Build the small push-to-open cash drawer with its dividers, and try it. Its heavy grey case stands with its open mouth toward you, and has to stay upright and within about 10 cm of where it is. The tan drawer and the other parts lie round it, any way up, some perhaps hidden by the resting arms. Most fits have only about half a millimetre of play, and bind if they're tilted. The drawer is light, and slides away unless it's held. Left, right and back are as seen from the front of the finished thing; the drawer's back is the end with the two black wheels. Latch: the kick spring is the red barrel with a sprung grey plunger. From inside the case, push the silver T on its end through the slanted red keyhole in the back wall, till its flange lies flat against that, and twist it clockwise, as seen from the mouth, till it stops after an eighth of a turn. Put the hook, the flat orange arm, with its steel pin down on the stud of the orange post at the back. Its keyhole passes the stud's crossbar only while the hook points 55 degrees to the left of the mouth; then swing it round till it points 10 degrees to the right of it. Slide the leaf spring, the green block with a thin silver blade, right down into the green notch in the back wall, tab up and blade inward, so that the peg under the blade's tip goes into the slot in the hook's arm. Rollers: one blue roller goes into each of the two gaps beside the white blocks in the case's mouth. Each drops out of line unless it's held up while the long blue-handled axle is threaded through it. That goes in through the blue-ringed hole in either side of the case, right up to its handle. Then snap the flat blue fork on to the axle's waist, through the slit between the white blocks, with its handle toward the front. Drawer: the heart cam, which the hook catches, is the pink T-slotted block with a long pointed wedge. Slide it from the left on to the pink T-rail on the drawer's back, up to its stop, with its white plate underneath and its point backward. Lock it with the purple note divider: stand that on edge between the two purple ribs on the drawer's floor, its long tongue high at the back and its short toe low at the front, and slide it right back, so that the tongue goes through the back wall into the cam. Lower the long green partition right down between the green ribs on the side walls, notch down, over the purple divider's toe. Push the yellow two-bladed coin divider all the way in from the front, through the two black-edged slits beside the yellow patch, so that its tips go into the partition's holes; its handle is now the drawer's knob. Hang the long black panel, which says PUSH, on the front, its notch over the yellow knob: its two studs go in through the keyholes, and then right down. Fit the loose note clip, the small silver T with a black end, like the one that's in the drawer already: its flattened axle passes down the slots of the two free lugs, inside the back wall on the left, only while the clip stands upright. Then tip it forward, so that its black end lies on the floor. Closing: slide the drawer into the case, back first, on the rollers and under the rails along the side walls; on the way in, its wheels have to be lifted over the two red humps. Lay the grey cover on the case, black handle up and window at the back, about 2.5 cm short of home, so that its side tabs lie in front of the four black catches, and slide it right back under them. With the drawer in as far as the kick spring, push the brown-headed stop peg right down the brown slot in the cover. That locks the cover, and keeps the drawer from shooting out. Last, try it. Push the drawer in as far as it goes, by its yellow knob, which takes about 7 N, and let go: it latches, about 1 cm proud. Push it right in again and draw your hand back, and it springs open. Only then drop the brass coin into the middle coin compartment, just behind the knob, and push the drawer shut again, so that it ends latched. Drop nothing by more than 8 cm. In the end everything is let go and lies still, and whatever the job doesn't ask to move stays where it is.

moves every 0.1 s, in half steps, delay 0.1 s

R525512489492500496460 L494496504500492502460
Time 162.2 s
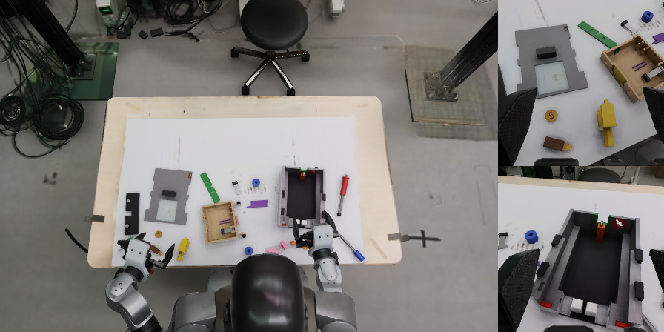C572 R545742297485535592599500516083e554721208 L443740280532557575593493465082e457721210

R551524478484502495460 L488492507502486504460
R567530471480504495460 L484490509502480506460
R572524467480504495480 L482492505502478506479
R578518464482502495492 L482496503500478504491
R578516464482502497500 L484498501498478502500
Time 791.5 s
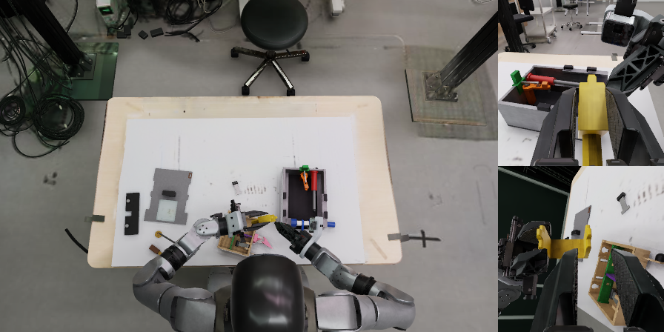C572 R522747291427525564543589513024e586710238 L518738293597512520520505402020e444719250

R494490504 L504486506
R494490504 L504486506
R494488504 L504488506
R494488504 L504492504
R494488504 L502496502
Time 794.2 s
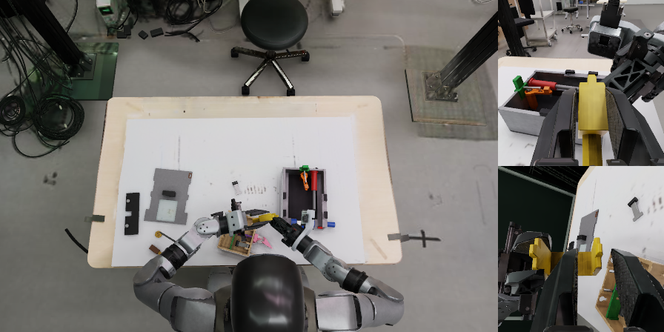C572 R516747296427523564541590515024e582715240 L519737294597511520520506402020e444719250

R490502510
R488504511
R490504506e488514497
R494504502e492510492
hold
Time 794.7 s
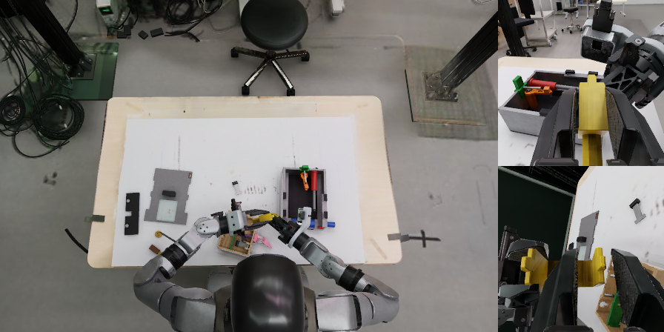C572 R514747298427523564541590515024e580717241 L519737294597511520520506402020e444719250

hold
hold
hold
hold
hold
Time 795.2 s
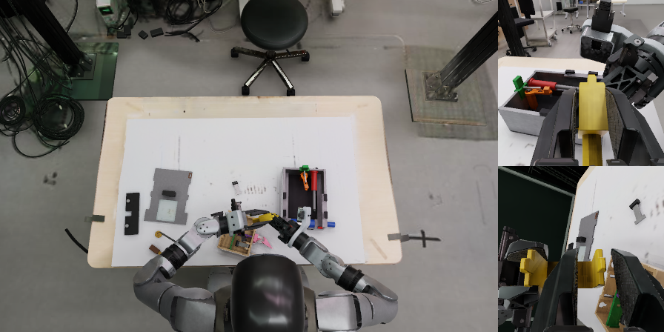C572 R514747298427523564542590516024e580717241 L519737294597511520520506402020e444719250

R502502498
R504502498500500498500
hold
hold
hold
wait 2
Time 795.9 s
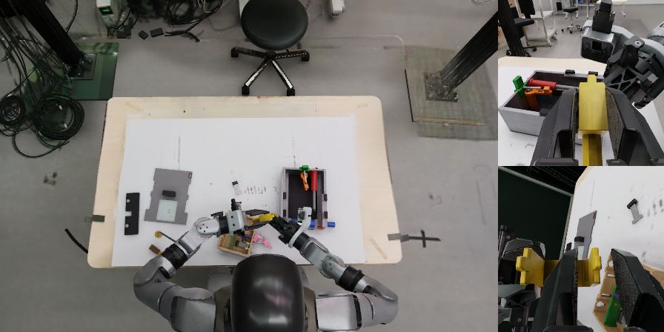C572 R515748298427524564542589515024e580717240 L519737294597511520520506402020e444719250

hold
R500500500500498500476
R500500500500500500476
R498500500500500500489
hold
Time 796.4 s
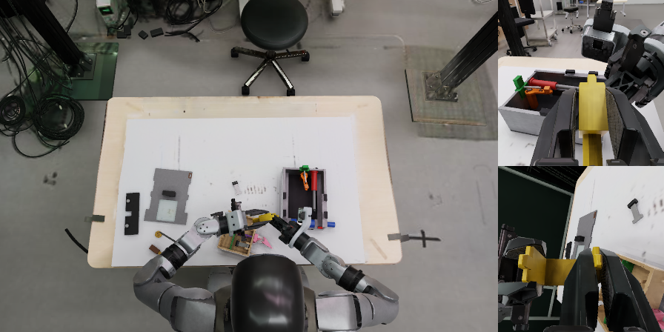C572 R515748298427524564542589516004e580717240 L519737294597511520520506402020e444719250

hold
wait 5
L500500500500500500514
L500500500500500500509
L502498498500500500507
L500500500
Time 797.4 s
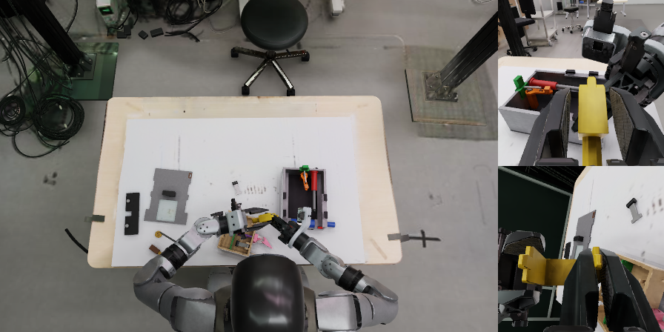C572 R515748298427524564543589515004e580717240 L519737294597511520520506402028e444719250

hold
L498504502
L498504502
L498504500
L488504501
L482504499
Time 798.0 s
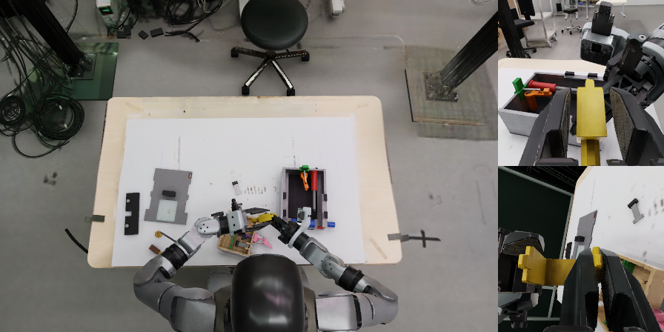C572 R514748298427524564542589516004e580717240 L519736294597510520519506402028e444719250

L480502497
L484500501
L486500501
L486500499
L482500499
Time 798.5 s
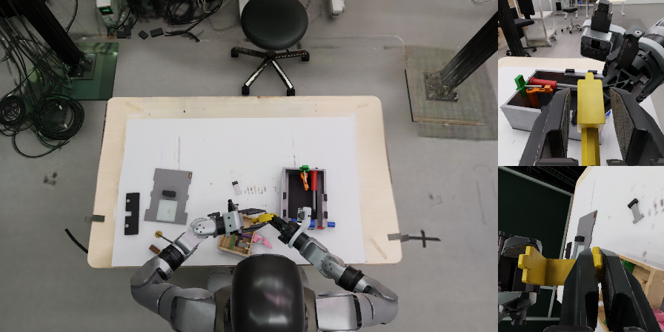C572 R514748298427524564542589516004e580717240 L516736293597511520519507402028e443718249

L482500499
L486500501
L490500500
L492502502
L494504502
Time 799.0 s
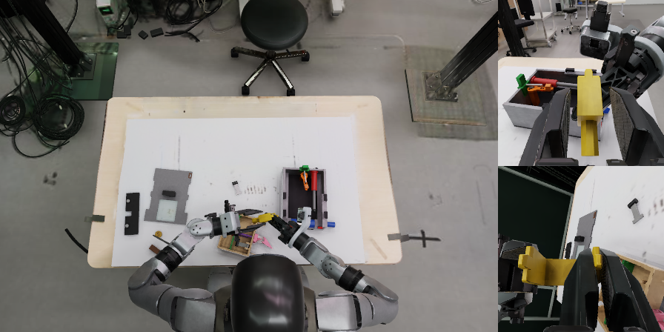C572 R514748298427524564543589516004e580717240 L514736293597510520519507402028e442717249

L494502502
L494502502
L494502502
L494504502
L494504502
L496502502
L496502500
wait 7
R507496484514490499497 L488502493494506504500
R512490467526482499497 L473504483488510507500
R516490455536476496497 L487508475479518511500
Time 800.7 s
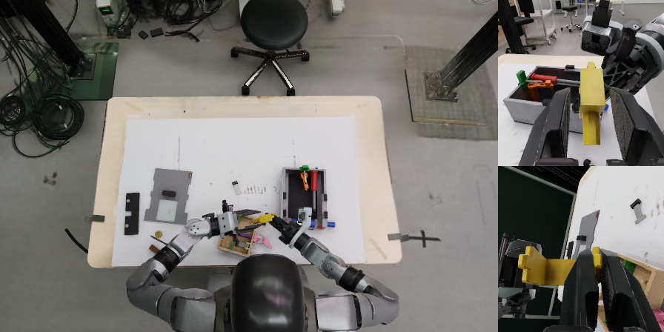C572 R515747297425521563542589521004e580717240 L512737292597513519518505402028e441716249

R514488451538474496497 L507510474473522513500
R514490455536476496497 L519514471471526515500
R514492459530480497497 L517516471473522515500
R510494465524484497497 L511514475477518511500
R507498478514490497497 L505508484484512509500
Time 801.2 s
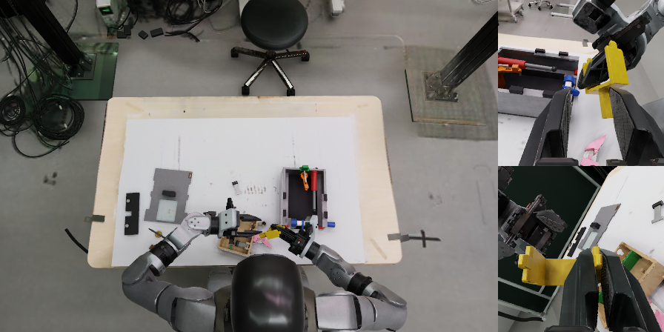C572 R518744288415507553537579549004e583714237 L513738287597523500503489401028e439712252

R505500482512492497497 L505508488488510507500
R505502482510492498497 L505506488490508506500
R507502480512492497497 L505504488490508506500
R507502482510492498497 L503504488490508506500
R507502482510492498497 L504504490490508506500
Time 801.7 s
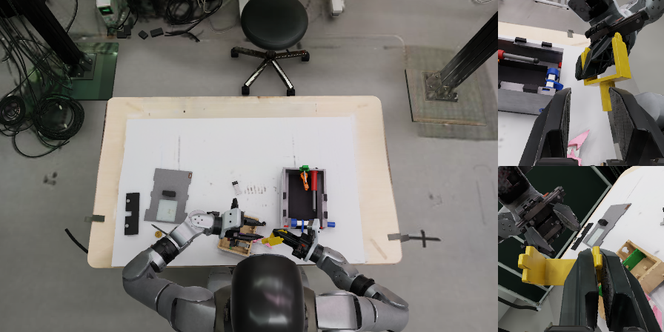C572 R519743284412503547534573559004e584713236 L514739284596527492497480402028e440712254

R507502482508494498497 L504504490490508504500
R507502484508494498497 L504504490492508504500
R504502490 L504502494494506502500
R504504494
R502504496
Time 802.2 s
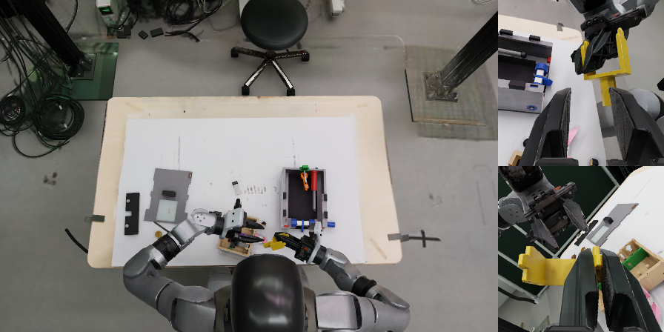C572 R520743282410501543532569565004e584712236 L515740281595529485493475403028e440711256

R502504496
R502504496
R502504496
R502504496
R502504496
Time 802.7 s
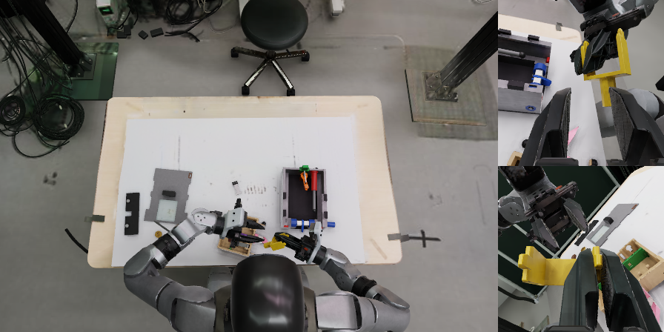C572 R520743282410501543532569565004e584712236 L515740281594529485492474404028e440711256

R502504496
R502504498
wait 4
R505496482512492499497 L503504488490508506506
R510492467524484499497 L507506474481518513506
R511494471522486499497 L505506476480516511500
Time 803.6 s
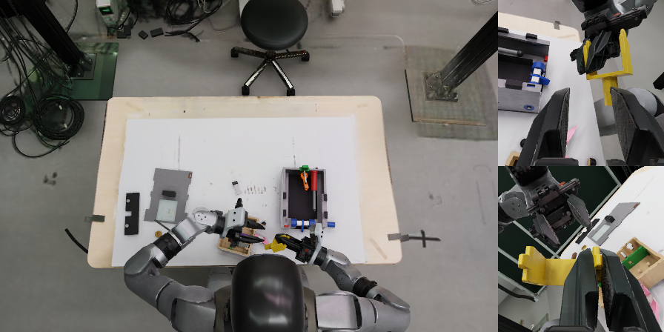C572 R521743280409499541530567568004e584712235 L515740281593531481490472405031e441711257

R511494475522486499497 L503506474480514511500
R511494477522486497497 L503506474482514511500
R511494475522486497497 L503504476482514511500
R509494482516490497497 L503502478486512507500
R506496490508496500497 L501502482488510507500
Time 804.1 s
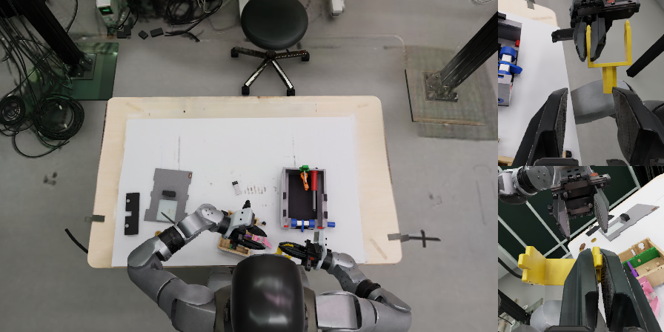C572 R523741274405495530522554581004e584712234 L516741276588535467483458411033e443710261

R502498498 L501502484488510507500
L499502484488510507500
L499502484488508507500
L499502486488508507500
L501500486490508506500
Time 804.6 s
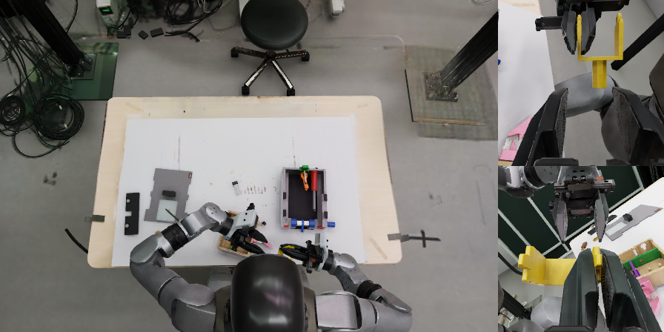C572 R524741273404494528521552582004e584711234 L516741272583536458479450416033e444709263

L500500492494504504500
hold
hold
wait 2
L512504491
L521508485
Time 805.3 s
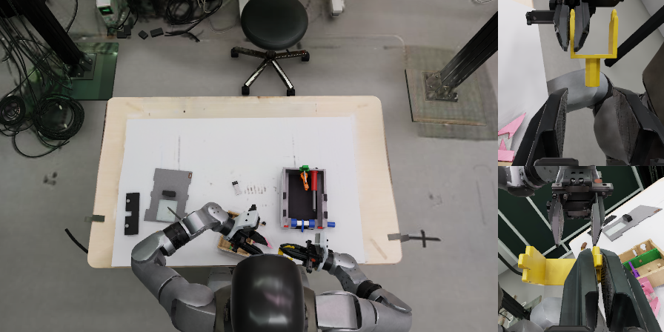C572 R524741273404494529522552582004e584712234 L516741271581536455478447418033e445709264

L519508487
L517508487498500500500
L517510487
L517510485
L515510487
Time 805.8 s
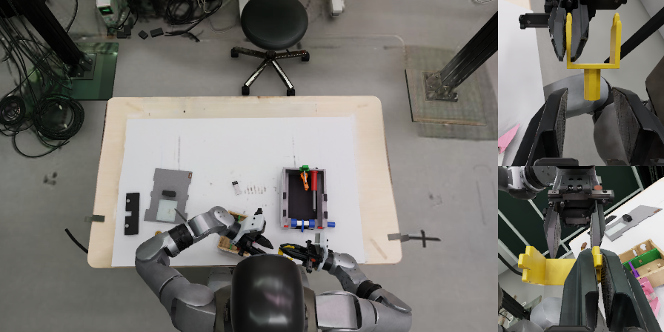C572 R524741273404494529522552582004e584712234 L521743268582536454478446419033e446712264

L512508489
L512508491
L512508491
L512508491
L510508492
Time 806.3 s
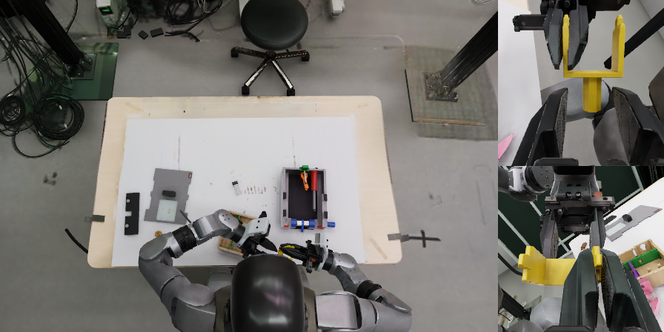C572 R524741273404494529522552582004e584712234 L523744266582536454478446418033e448713265

L506506494
L502504496
L500504498
L502504498
L502502498
L500502498
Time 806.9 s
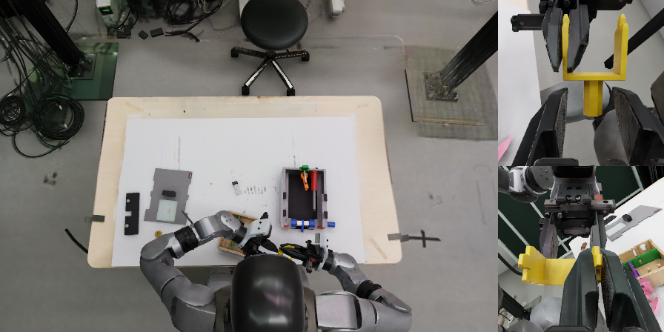C572 R524741273404494529522552582004e584712234 L524744266582536454478447418033e448714265

L500504498
hold
hold
hold
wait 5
L500500500498500500466
